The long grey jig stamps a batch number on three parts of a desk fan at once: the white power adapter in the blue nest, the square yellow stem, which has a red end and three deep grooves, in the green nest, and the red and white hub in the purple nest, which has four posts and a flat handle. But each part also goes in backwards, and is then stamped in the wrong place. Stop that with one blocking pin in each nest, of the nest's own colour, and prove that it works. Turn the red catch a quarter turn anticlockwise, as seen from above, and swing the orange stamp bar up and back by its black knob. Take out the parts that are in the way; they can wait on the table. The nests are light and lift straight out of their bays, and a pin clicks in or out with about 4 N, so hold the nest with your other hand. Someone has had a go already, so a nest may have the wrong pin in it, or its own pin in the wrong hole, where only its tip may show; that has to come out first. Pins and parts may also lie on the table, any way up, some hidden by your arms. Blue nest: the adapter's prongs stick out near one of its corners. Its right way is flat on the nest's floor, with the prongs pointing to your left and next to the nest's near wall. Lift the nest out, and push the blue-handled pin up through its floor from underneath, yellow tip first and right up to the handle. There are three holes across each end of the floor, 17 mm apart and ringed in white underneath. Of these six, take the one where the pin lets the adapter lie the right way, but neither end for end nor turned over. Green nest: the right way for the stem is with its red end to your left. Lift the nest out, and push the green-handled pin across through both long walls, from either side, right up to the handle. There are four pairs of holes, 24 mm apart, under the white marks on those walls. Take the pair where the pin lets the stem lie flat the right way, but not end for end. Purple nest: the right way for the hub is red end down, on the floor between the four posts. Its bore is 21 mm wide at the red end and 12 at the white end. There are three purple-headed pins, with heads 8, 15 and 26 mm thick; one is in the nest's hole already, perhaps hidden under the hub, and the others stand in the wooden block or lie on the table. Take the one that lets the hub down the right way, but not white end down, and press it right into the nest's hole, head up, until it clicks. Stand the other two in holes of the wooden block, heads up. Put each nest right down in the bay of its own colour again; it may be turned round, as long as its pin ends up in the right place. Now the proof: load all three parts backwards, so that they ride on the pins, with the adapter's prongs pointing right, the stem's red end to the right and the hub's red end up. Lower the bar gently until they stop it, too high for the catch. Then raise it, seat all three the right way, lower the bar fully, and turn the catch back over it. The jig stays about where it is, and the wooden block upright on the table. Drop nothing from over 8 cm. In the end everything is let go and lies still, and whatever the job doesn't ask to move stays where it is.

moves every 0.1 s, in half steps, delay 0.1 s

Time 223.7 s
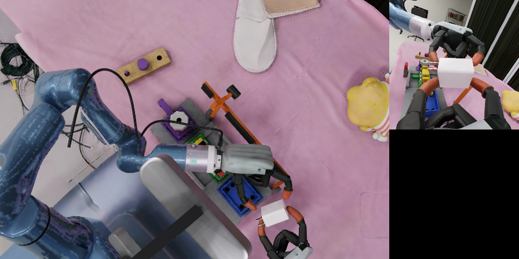C582 R547797248469513594589470533050e536769157 L543791254543539418590471533060e446746306

L502504489499500504500
L504506487499500507500
L505504486499500507500
L503502491500500503490
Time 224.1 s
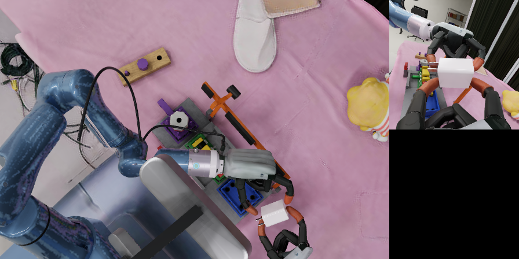C582 R547797248469513594589470533050e536769157 L544792252541540418591475533060e448746305

L500502494500500500490
L500502497500500500460
L500500500500500500460
L500502500500500500460
